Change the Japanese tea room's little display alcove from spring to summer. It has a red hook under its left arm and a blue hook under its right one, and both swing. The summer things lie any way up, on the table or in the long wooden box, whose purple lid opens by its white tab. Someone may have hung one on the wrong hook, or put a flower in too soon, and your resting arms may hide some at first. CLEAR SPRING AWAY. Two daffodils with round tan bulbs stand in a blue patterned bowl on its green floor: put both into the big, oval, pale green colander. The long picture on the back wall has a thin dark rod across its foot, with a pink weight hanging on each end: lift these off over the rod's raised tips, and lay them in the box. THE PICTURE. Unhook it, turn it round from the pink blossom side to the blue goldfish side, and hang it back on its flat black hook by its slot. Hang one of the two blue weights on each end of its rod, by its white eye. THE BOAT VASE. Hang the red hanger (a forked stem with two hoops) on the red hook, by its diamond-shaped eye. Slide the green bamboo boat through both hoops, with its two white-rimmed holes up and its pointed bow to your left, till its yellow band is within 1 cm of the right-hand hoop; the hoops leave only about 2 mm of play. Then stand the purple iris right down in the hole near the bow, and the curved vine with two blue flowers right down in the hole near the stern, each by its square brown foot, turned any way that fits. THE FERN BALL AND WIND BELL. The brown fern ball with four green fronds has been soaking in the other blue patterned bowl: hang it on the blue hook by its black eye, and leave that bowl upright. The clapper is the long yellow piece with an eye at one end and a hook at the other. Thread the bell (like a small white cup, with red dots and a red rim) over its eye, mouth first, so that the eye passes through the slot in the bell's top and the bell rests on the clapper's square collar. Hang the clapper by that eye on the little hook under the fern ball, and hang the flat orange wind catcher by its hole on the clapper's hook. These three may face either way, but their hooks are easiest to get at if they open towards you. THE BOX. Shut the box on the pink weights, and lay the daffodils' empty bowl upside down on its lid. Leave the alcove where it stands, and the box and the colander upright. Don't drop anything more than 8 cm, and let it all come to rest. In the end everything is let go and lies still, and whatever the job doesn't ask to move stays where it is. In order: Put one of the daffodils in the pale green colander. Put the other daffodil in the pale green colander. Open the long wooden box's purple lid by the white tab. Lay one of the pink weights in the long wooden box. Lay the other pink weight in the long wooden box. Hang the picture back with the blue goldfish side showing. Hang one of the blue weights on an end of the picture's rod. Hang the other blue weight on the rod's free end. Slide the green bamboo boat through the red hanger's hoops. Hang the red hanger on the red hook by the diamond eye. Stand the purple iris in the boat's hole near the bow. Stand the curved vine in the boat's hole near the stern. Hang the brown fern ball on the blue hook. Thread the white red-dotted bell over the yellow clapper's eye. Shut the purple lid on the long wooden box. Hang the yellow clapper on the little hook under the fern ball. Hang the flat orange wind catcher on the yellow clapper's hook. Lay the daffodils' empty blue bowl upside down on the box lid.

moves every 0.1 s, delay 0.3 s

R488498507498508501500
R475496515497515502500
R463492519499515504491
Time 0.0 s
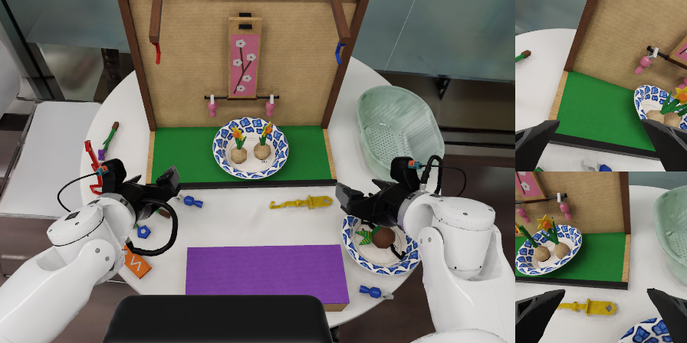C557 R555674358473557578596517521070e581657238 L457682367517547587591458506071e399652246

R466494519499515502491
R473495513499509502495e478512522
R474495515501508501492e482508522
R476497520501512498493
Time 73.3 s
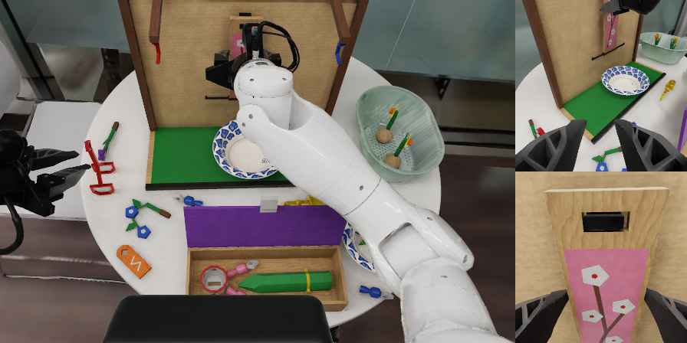C557 R499643412494534594600500506059e563641306 L433649350558547567575500434023e373585240

R500500490
R500500492
R500499493
R500500493
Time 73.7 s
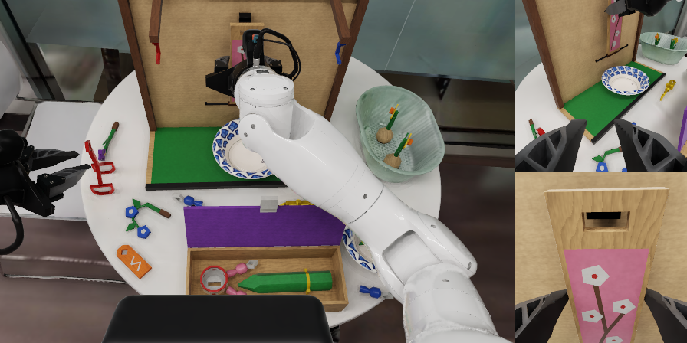C557 R499643408494534594600500506059e565643304 L433649350558547567575500434023e373585240

R500499494
R500500494
R500500494
R500500496
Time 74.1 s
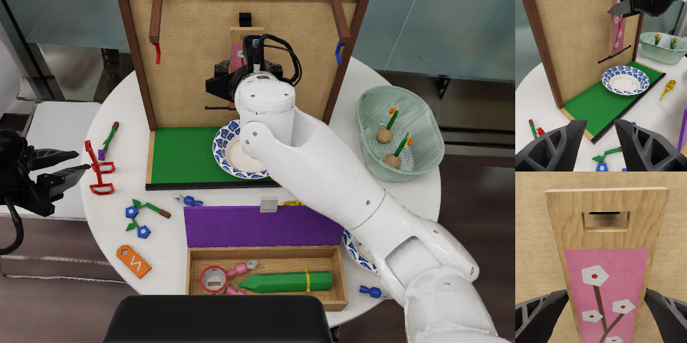C557 R500643406494534594600500506059e566644303 L433649350558547567575500434023e373585240

hold
hold
hold
hold
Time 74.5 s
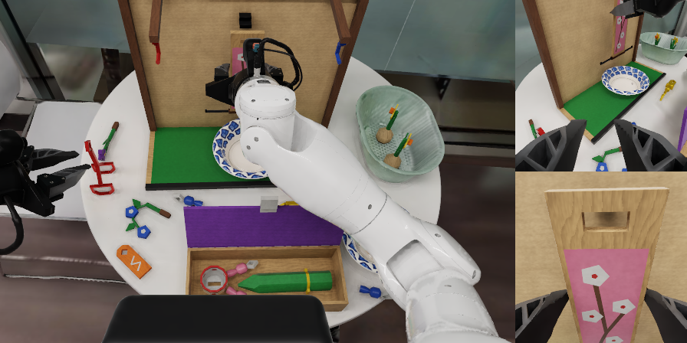C557 R500643404494534594600500506059e567644302 L433649350558547567575500434023e373586240

R499497494500494501490 L513492502500505498510
R498495488500488501490 L526484504500511497510
R500495489501489501490 L525483506500511497505
R499495488501489501490 L524483506501510497510
R498495486500487501490 L528482506501512497510
R500494488500489501490 L525484505500510498506
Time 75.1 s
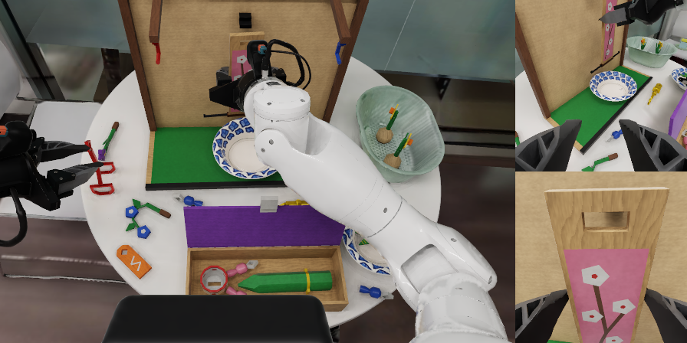C557 R499642401482534592598501519059e573643300 L441645351567545559567497426032e372589244

R500494488500489501490 L524483507500510497511
R497495486500487501490 L528481506501512497510
R500495489500489501490 L524483506501510497505
R500495489500489501490 L524483506501510497510
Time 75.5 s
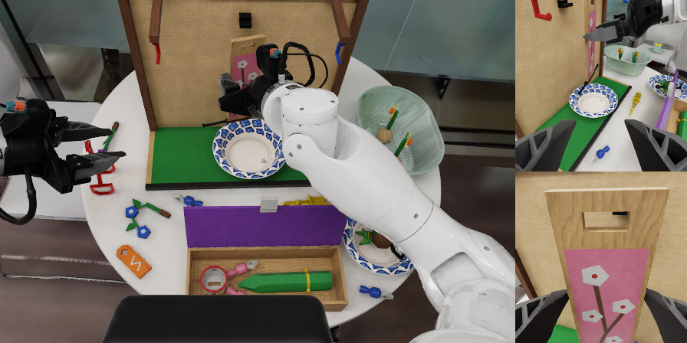C557 R498640395465534587593503536059e582640296 L452638353577542547554494416046e372595253

R499494487501487502490 L527482506500512497510
R500494489501489501490 L524483506500510497506
R500494489501490501490 L524483507501510497511
R498492487500487502490 L527482506500512497510
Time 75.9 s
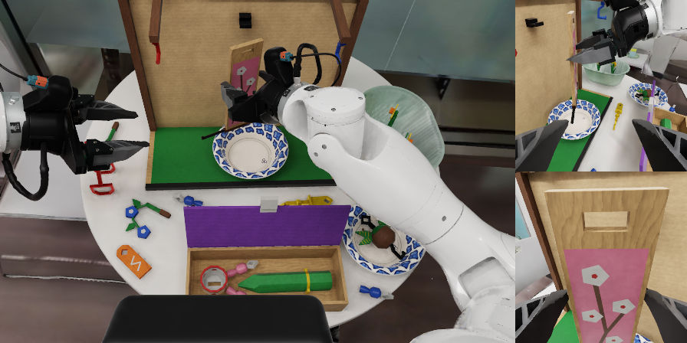C557 R497638389448533579584506553059e590635293 L463631355586539533539492408060e374602264

R500493490500489501490 L524484505500510497505
R502494492501490501490 L524484506501509497500
R500494488501487501490 L528482506500511497500
R501496491500490501490 L524484505500510497500e520509531
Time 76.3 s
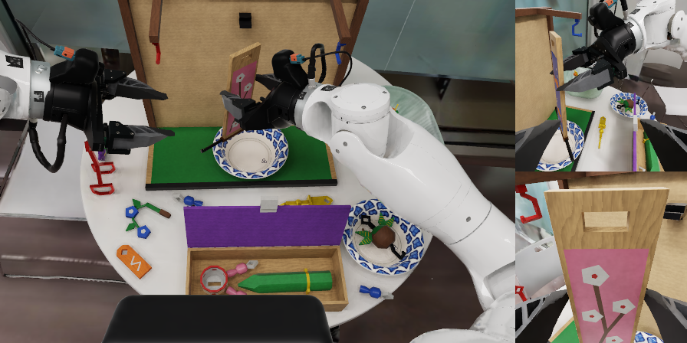C557 R496636384435532569574507567059e595631291 L473625357592535519524491403069e379607277

R501495492500490501490 L523485506500510497500e523507530
R499495488500487501490 L527482507500512496500
R501496491501490501490 L524484506500510497500
R500495489501488502490 L511494504500504499500
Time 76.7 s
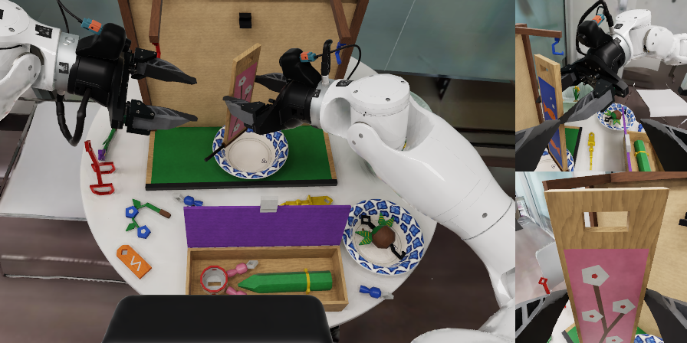C557 R495633378423530556560508579059e598627290 L483618359595531504508490401069e386609289

R499494484500484502490 L502500502
R501493485500483502490
R500493485500483502490
R500494487500485501490
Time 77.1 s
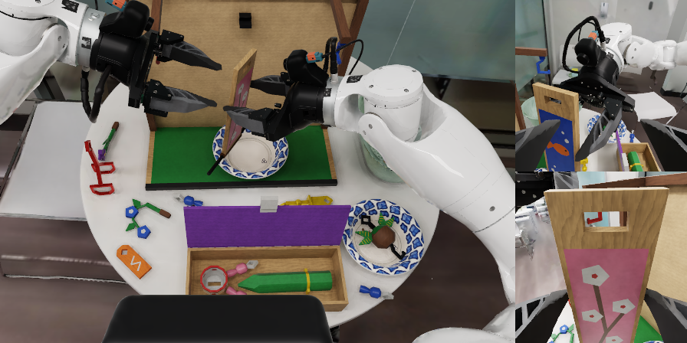C557 R494631371412528538542509590059e600624290 L489614360596528496499490400069e392609297

R499494488500487501490
R499495491500490501490
R500498496500495501490e495504504
R500498497500495501490e495504504
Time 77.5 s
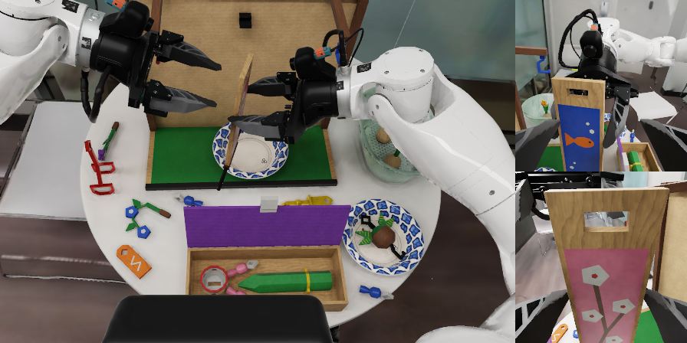C557 R494628364405526516519510598059e599622293 L489614360596528496499490400069e392609297

R499497495500494501490
R499497496501495501490
R499498495500495501490
R500498495500494501490
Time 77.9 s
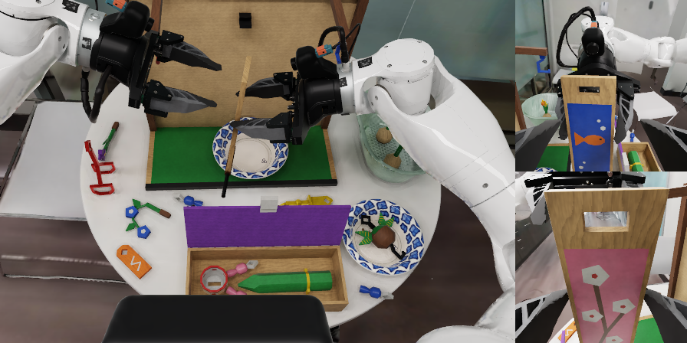C557 R494627362404525508510510599059e597622295 L489614360596528496499490400069e392609297

R500497495500494501490
R500498498500497500490
hold
hold
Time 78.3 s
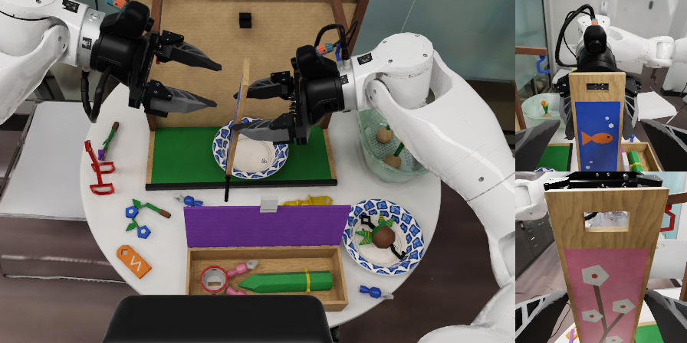C557 R494626359403524499502510599059e596622297 L489614360596528496498490400069e392609297

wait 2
L509503500
L516505499
L517507497
L513505498499500499500
